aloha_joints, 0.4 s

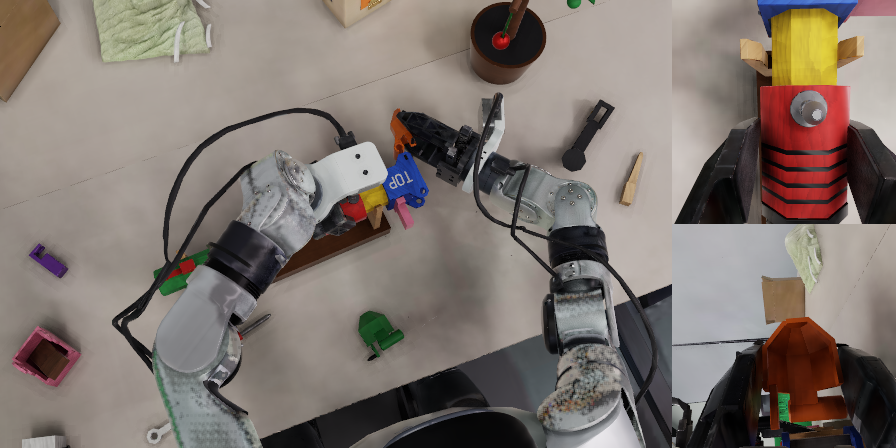R joints -33 -26 -14 48 92 59 15, 400 -140 93, 78 62 -7, -8 -3 -100, 39. L joints -83 22 -71 31 -33 49 -55, 331 -35 87, 3 -40 -91, -100 -7 0, 41. Camera 66 65 940, 28 -10 -96, -33 -94 0
[-1.452, 0.389, -1.245, 0.536, -0.582, 0.848, -0.967, 0.52, -0.570, -0.450, -0.239, 0.844, 1.614, 1.030, 0.267, 0.50]

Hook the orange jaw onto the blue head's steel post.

[-1.452, 0.389, -1.245, 0.536, -0.582, 0.848, -0.967, 0.00, -0.536, -0.443, -0.255, 0.795, 1.641, 1.038, 0.234, 0.00]
